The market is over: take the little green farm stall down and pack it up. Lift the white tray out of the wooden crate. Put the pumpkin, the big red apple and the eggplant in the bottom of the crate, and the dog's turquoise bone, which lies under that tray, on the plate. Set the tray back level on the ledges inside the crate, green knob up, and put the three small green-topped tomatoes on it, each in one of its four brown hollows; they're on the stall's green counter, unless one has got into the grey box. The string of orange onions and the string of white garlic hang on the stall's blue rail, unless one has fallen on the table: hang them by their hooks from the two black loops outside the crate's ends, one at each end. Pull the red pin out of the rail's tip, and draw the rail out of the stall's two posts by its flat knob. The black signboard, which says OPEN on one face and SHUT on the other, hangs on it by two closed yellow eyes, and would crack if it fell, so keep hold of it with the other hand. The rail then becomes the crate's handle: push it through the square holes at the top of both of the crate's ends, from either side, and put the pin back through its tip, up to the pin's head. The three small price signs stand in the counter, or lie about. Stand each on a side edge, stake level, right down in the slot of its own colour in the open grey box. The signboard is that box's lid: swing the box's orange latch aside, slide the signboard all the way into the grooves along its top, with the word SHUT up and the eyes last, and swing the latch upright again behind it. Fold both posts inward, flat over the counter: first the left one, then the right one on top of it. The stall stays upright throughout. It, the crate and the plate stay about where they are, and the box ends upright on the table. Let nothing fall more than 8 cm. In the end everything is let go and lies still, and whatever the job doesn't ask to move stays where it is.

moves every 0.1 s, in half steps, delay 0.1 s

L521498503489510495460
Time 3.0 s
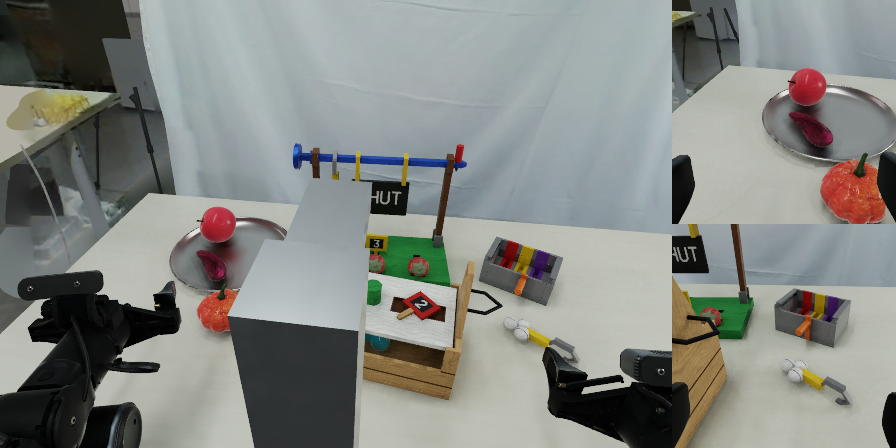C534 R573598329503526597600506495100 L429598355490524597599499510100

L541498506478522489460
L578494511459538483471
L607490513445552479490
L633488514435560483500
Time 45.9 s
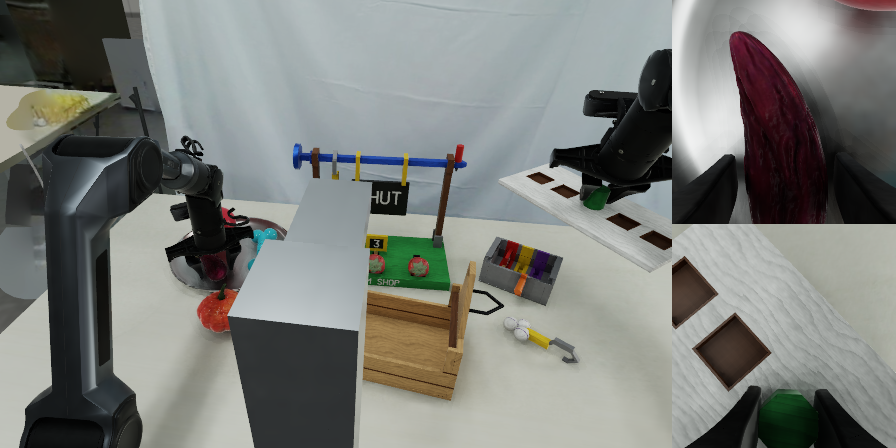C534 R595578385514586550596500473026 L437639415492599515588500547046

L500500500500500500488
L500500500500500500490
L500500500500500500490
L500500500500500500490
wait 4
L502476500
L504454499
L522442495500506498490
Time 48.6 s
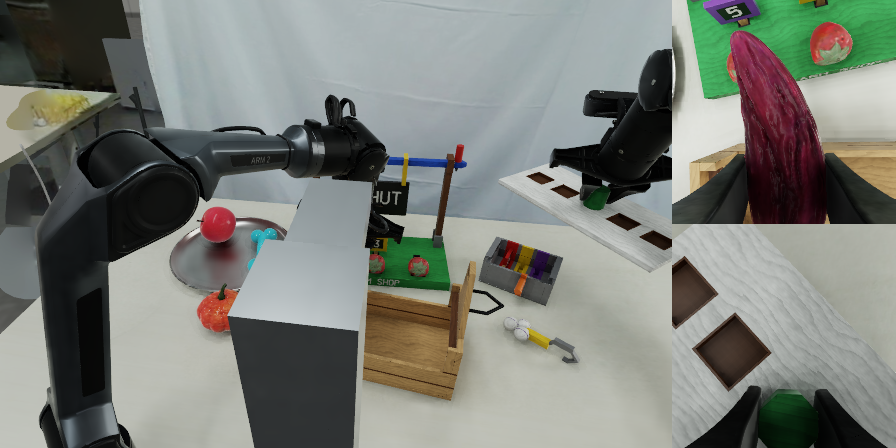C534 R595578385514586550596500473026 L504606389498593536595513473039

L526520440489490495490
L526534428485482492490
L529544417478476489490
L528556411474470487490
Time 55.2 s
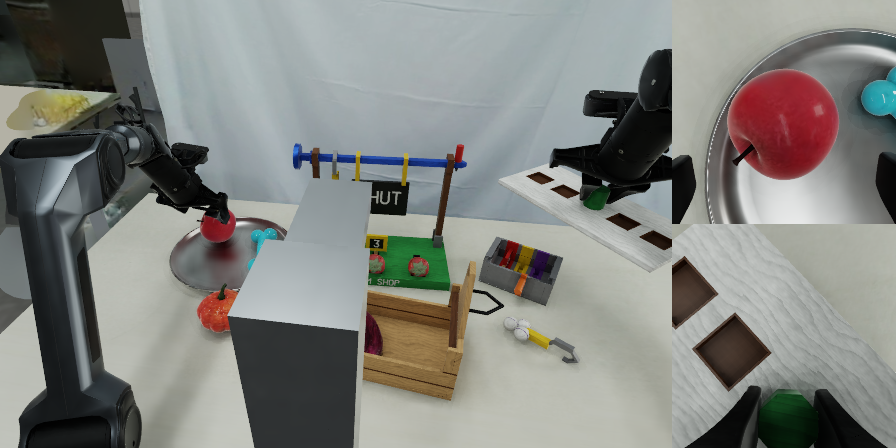C534 R595578385514586550596500473026 L430618437520587545592499461099

L500496502
hold
hold
L504518512
L509538521
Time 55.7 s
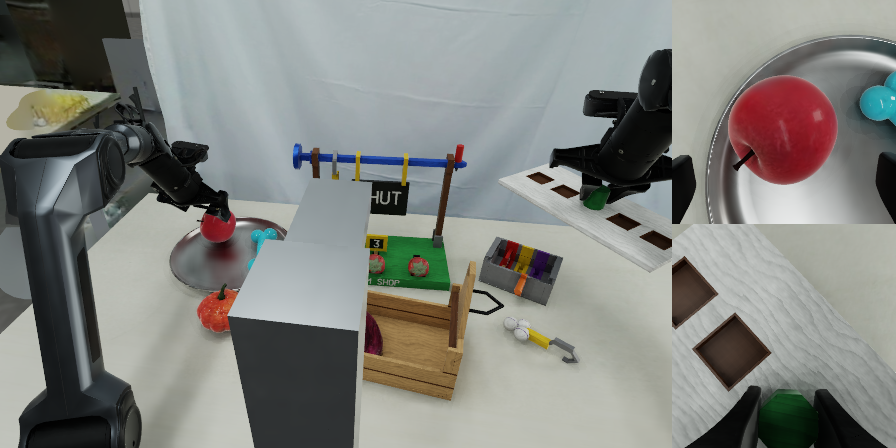C534 R595578385514586550596500473026 L430618438520587545592499461099

L514554530
L519562532
L518552528
L514542524
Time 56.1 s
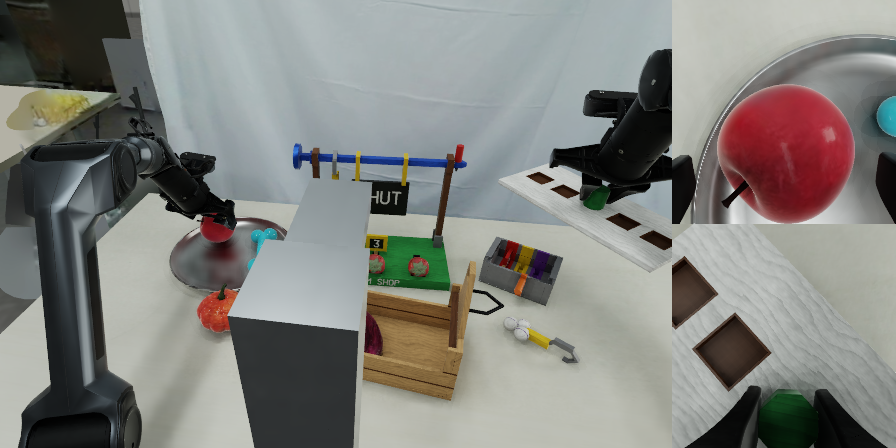C534 R595578385514586550596500473026 L432628443520587545592499461099

L510522515
L505508509
L505500503
L502498502
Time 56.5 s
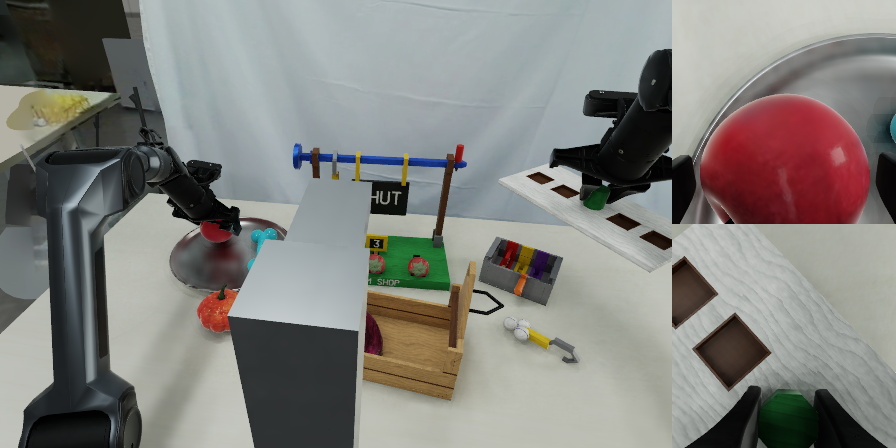C534 R595578385514586550596500473026 L433631444520587545592499461099

L504498501502500500467
L504500499500500500467
L502500500500500500480
L502500498500500500486
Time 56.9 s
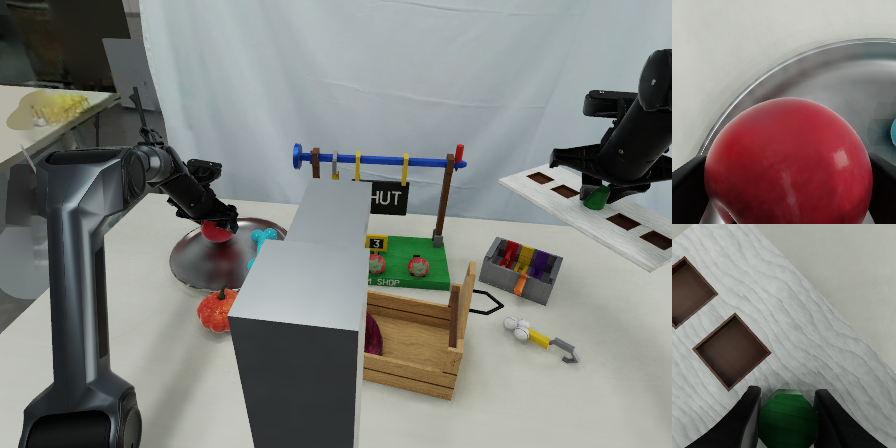C534 R595578385514586550596500473026 L433631445520587546592499461080

L502500498500500500487
L500500498500500500487
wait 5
L500478498
L500456498
L517450490496504499490
L530450482492508499490
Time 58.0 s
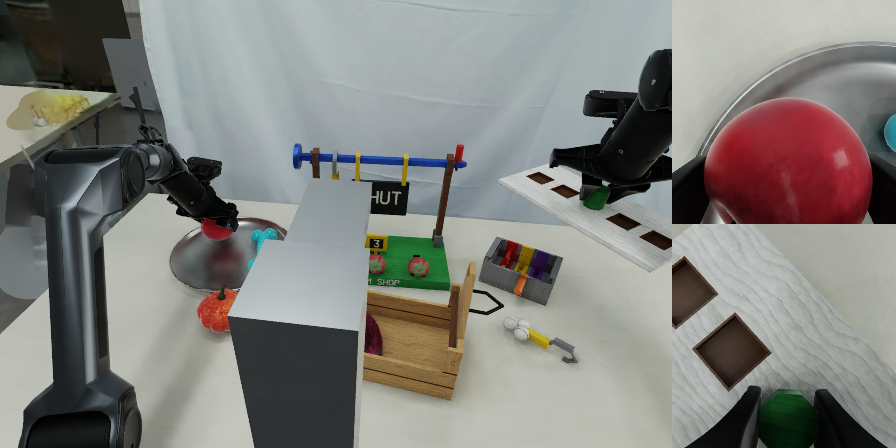C534 R595578385514586550596500473026 L434628444521587545592499460079

L563454457484518502490
L592454435477526505490
L617452415475534512490
L632448403476540514490
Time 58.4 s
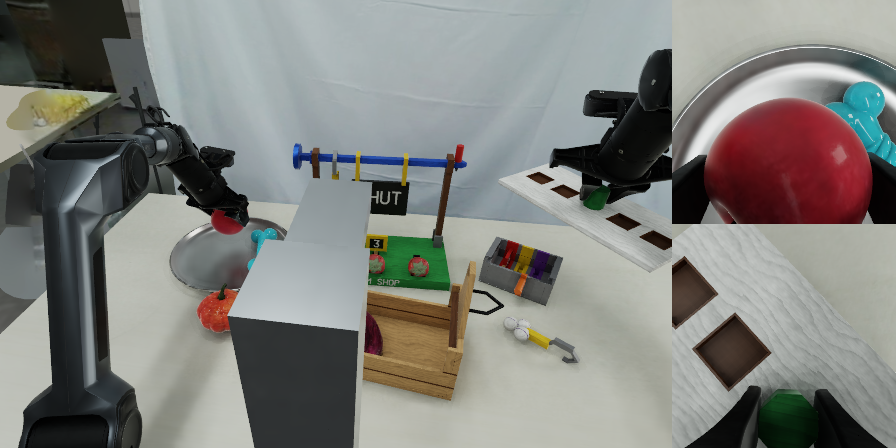C534 R595578385514586550596500473026 L444621438524590536587497451079

L635448398482546515490
L634456392486550514490
L634466392489552510490
L635472394493556507490
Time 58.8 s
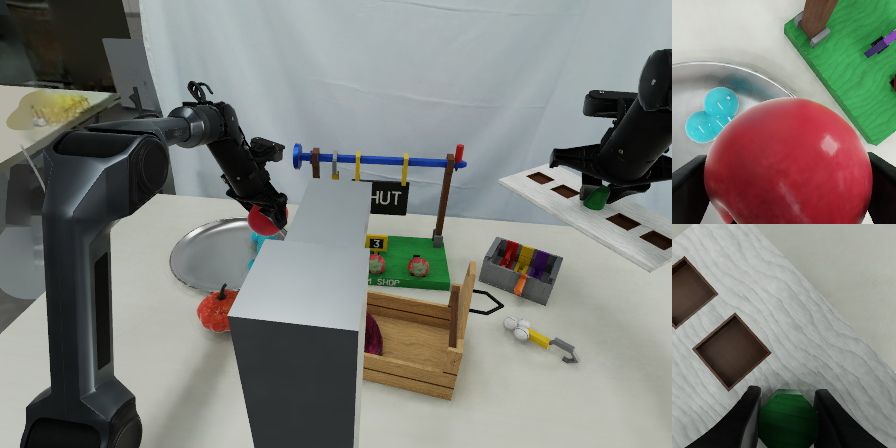C534 R595578385514586550596500473026 L471611421526594521569497428079

L629480397496558503490
L625486400498558500490
L606494408498556498490
L591500415498554498490
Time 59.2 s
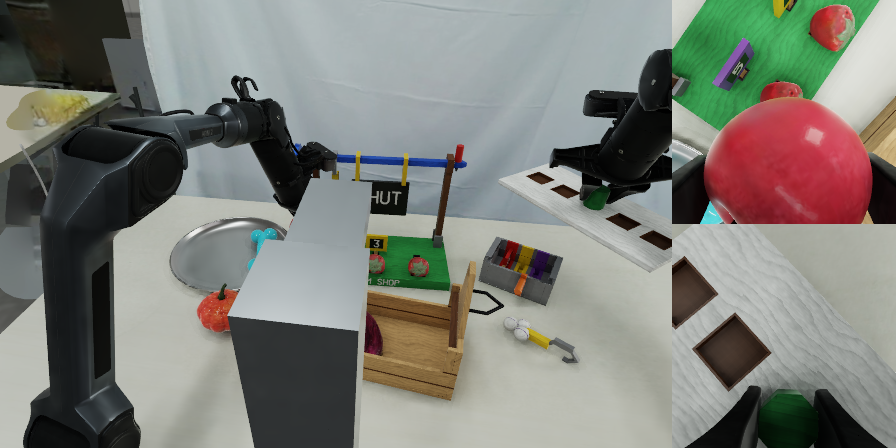C534 R595578385514586550596500473026 L491609407530594513546498411079

L575502419500552500490
L568504420500552500490
L571506415500556498490
L574508409499560496490
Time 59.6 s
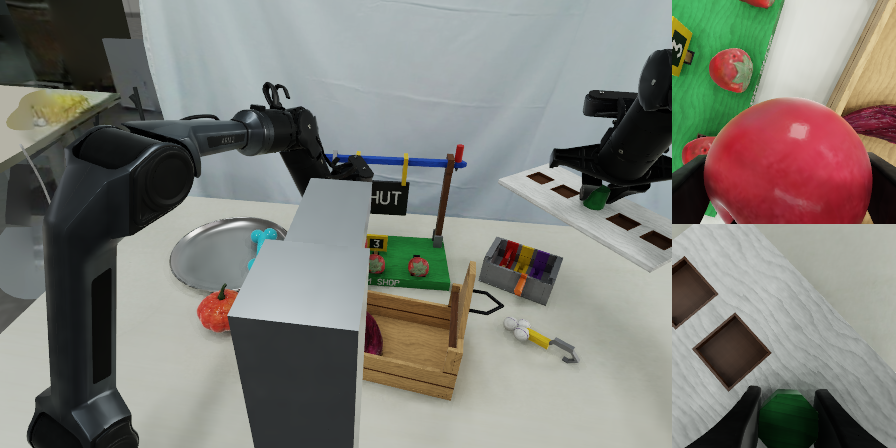C534 R595578385514586550596500473026 L504609395534594505517498402079

L586512391499566492490
L596514377498570488490
L591514382498560484490
L582514394496550482490
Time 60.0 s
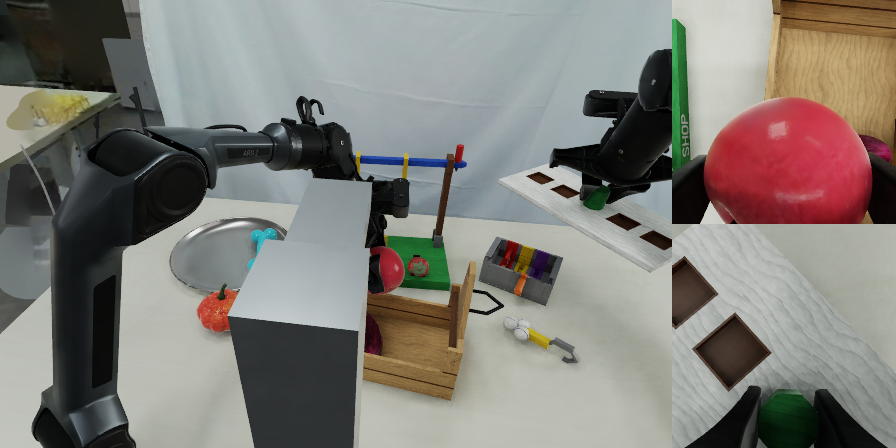C534 R595578385514586550596500473026 L519611378539592491481499402079

L560518425496532482490
L545518449496522484490
L525542474497510490490
L513562490497504496490
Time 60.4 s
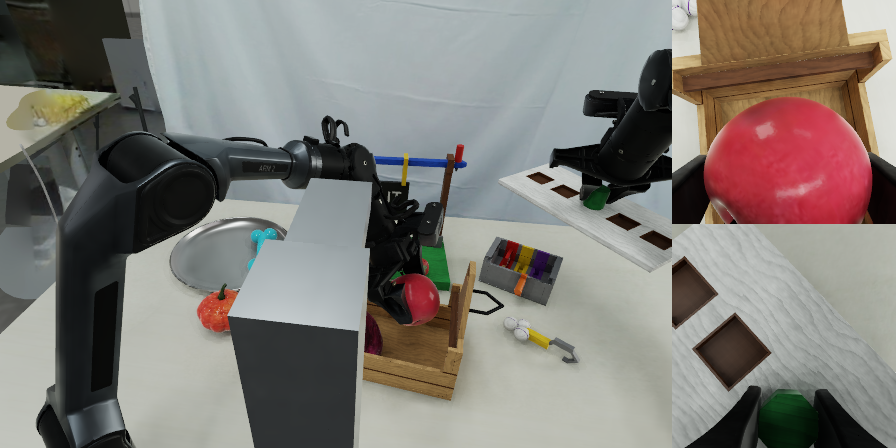C534 R595578385514586550596500473026 L530613365546587481461501408079

L504576497
L502580500
L502568500
L502558500
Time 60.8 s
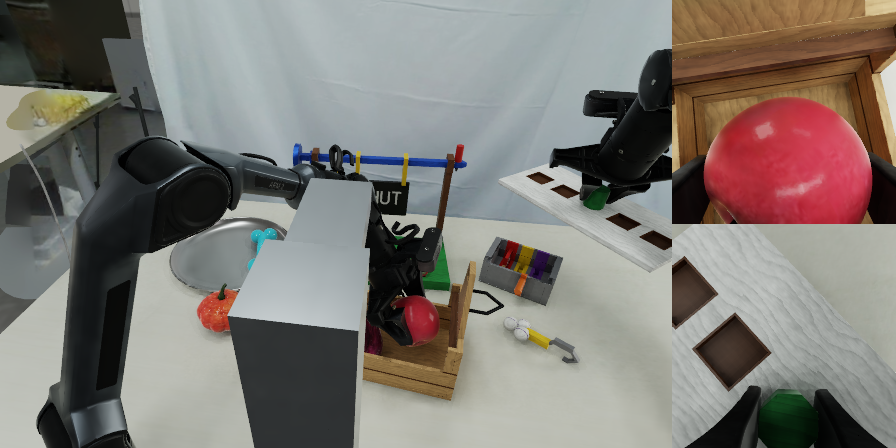C534 R595578385514586550596500473026 L530625365546587481461501408079

L502536498
L502520498
L502510498496500501514
L501508496496500503512
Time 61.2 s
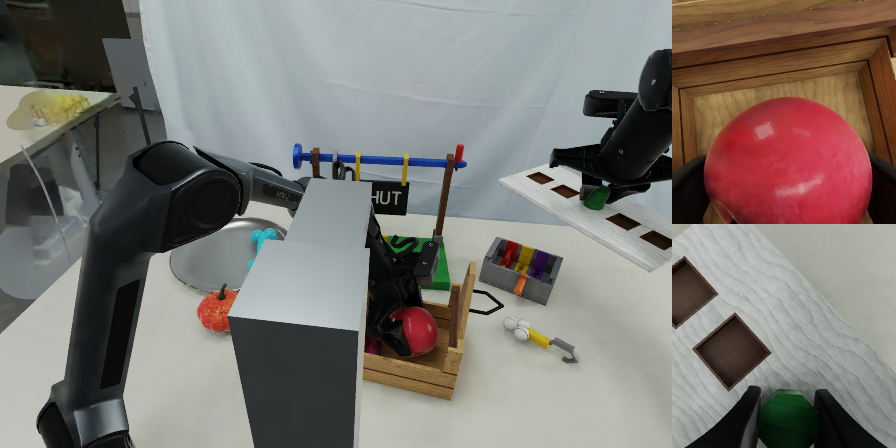C534 R595578385514586550596500473026 L530629365546587481461501408082

L501508496496500503508
L499508496
L500504498
hold
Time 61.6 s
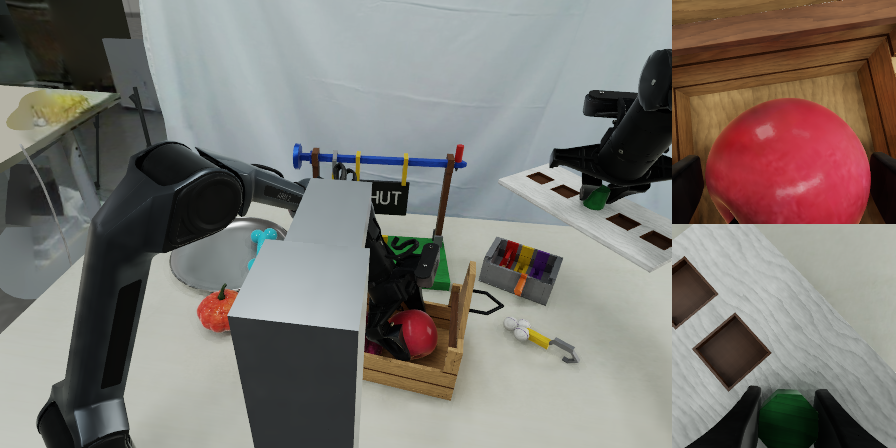C534 R595578385514586550596500473026 L530630364546587481461500408090

hold
hold
hold
hold
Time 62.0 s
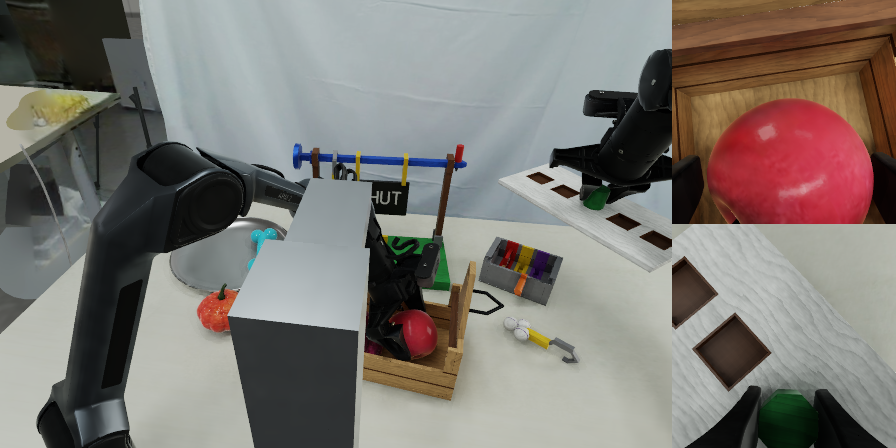C534 R595578385514586550596500473026 L530630365546587481461500408090

hold
hold
L488480504
L477460511
L462432517
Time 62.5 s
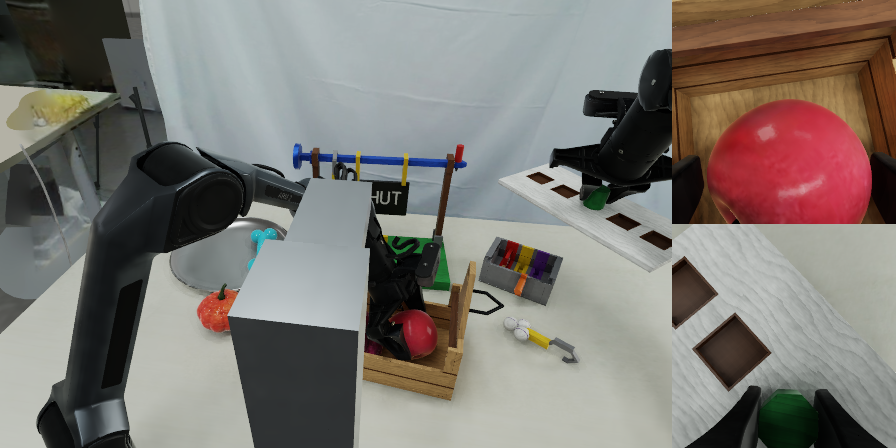C534 R595578385514586550596500473026 L530629364545587480461499408090

L451410525
L437410529506494503500
L425420529509492509500
L398422535515478518500
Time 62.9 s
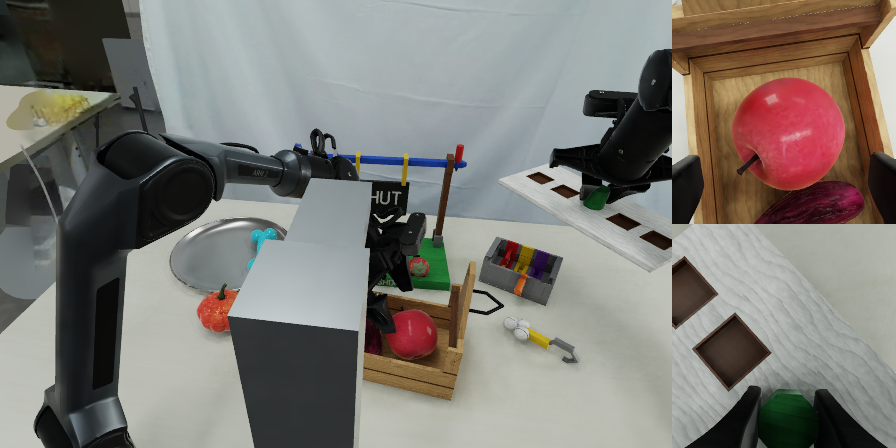C534 R595578385514586550596500473026 L521615369544588482462500407090

L375418542519466524500
L366430541517456522500
L367448533515452520500
L372472522506446517510
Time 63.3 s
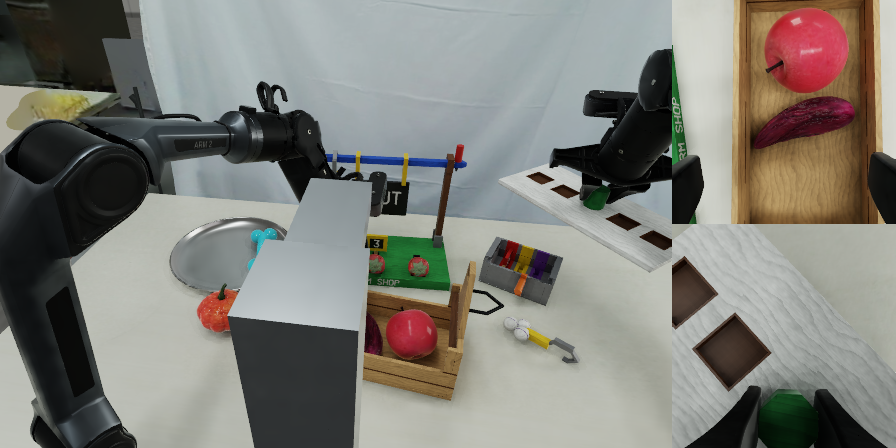C534 R595578385514586550596500473026 L502602376536593501482508402090

L375488518502444516510
L376504507496436513505
L377516501491428509500
L378528493489418506500
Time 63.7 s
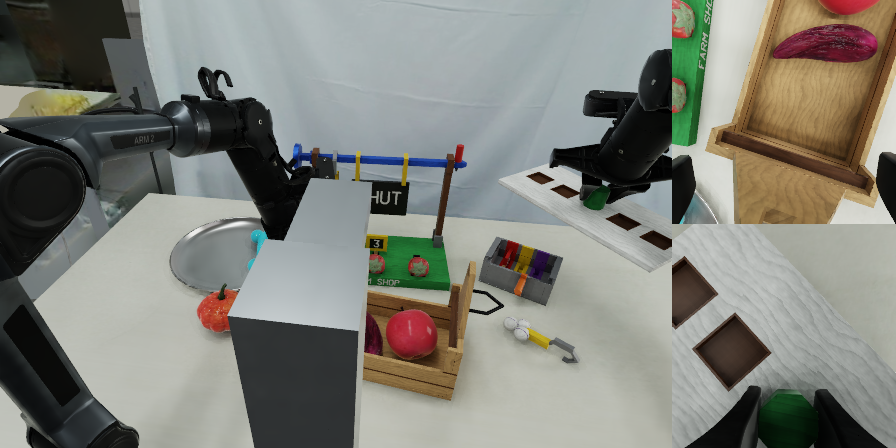C534 R595578385514586550596500473026 L485600377528596510511507401099

L382536492488412504500
L399538498492412501500
L414536504496416499500
L425536511499420496500
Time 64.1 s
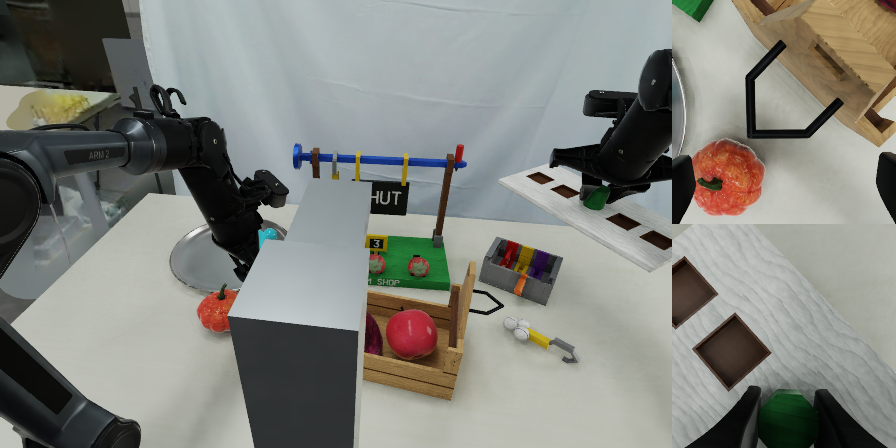C534 R595578385514586550596500473026 L466606375519597512555500417099

L429538514501420496500
L430542518503420495500
L430544520506420497500
L438542521508432499500
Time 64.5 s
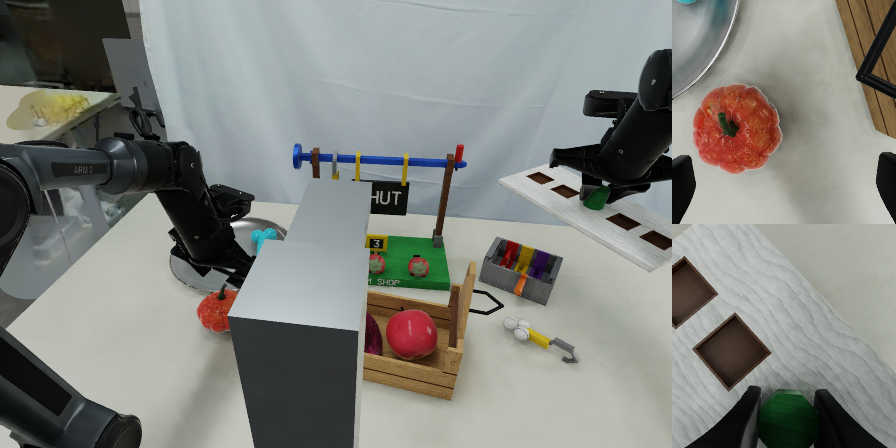C534 R595578385514586550596500473026 L455613376513598518586498450099

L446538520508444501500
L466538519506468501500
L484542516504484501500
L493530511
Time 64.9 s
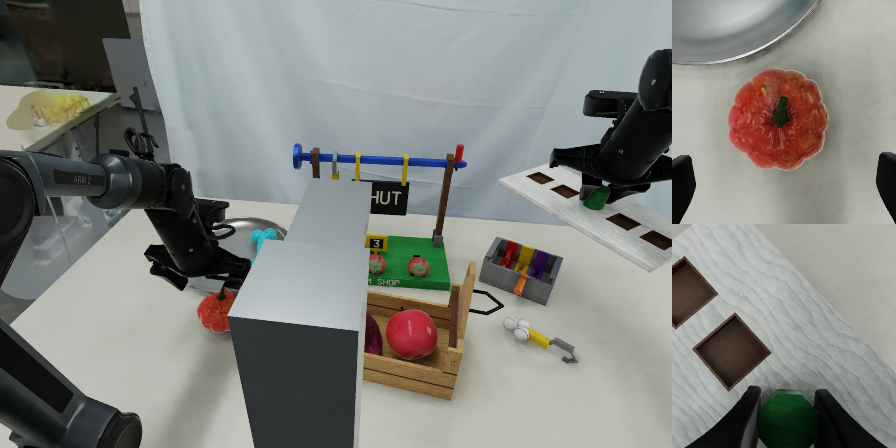C534 R595578385514586550596500473026 L448620378507597523597499477099

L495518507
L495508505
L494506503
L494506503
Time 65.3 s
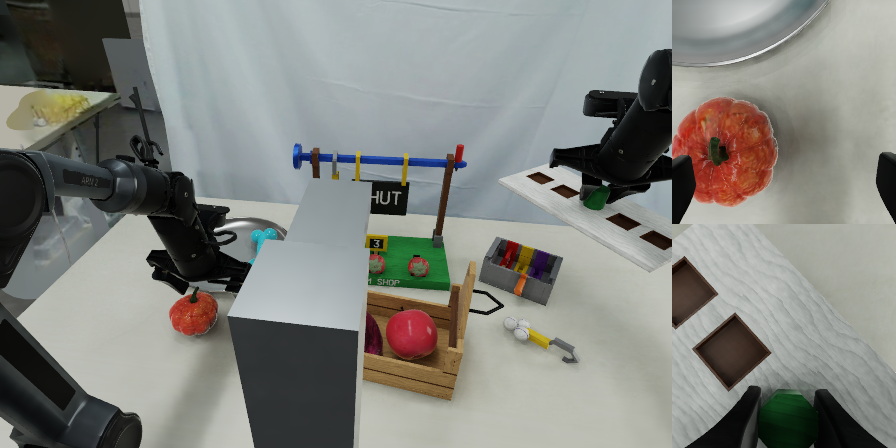C534 R595578385514586550596500473026 L448621379507597523597499478099

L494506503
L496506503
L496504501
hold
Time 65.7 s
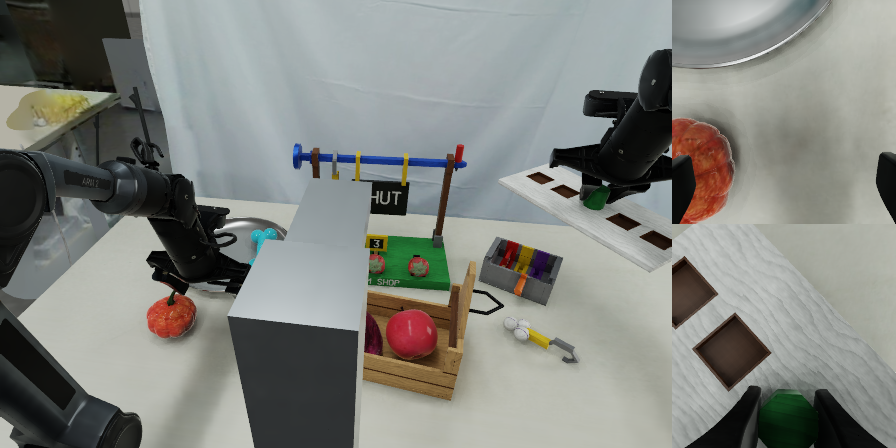C534 R595578385514586550596500473026 L448622379506597524597499477099

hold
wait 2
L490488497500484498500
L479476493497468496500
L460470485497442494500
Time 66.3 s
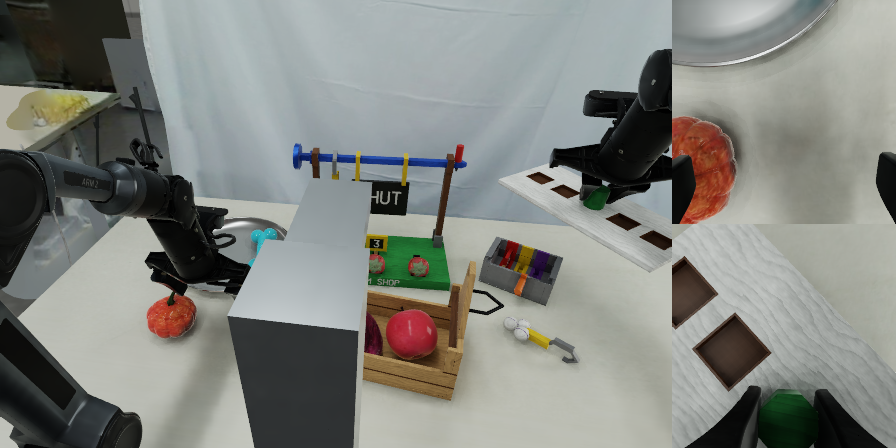C534 R595578385514586550596500473026 L447622379505597524598499481099

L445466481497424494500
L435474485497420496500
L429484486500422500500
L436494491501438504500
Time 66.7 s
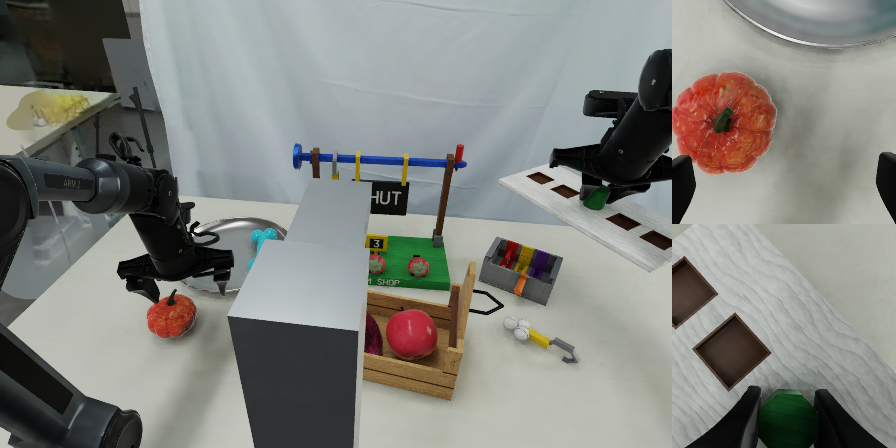C534 R595578385514586550596500473026 L436619376496597523597498525099

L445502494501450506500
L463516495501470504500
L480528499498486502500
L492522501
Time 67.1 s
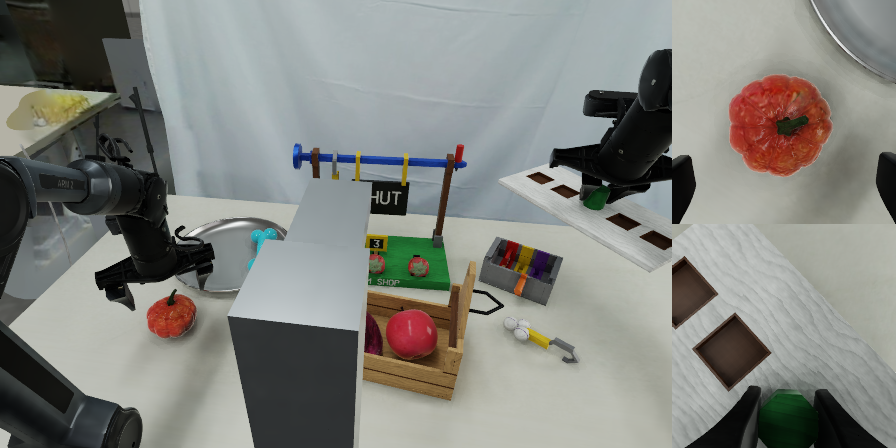C534 R595578385514586550596500473026 L430620375489597523590500544099

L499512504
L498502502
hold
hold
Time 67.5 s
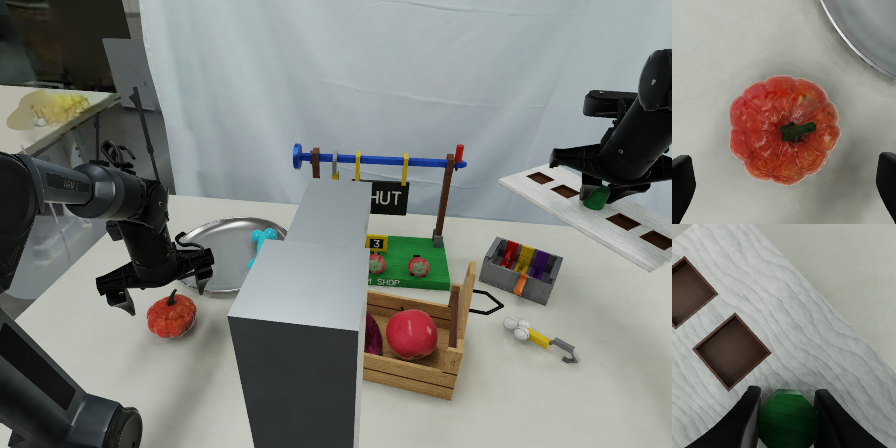C534 R595578385514586550596500473026 L429622376489597522589500545099

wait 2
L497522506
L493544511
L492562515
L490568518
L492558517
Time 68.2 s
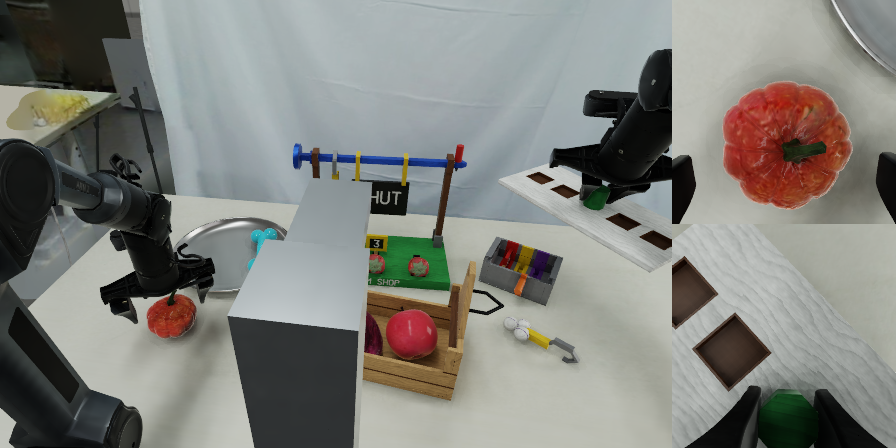C534 R595578385514586550596500473026 L428629377488597521589501545099

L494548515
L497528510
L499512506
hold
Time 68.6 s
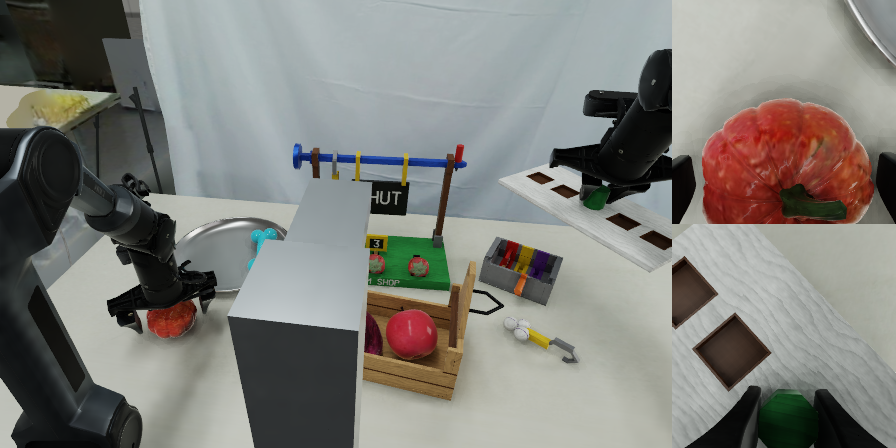C534 R595578385514586550596500473026 L427637379488597522589501545099

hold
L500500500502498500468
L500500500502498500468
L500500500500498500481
